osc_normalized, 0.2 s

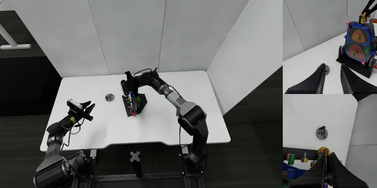R 367 59 268, 29 64 -71, 75 31 59, 6. L 278 246 237, 81 -49 -32, -55 -83 -12, 23. Camera -154 -43 970, 56 1 -83, -2 -100 -2

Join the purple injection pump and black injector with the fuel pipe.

[0.094, -0.109, 0.076, 0.058, 0.063, -0.011, 1.00, 0.000, 0.000, 0.000, 0.000, 0.000, 0.000, 0.54]
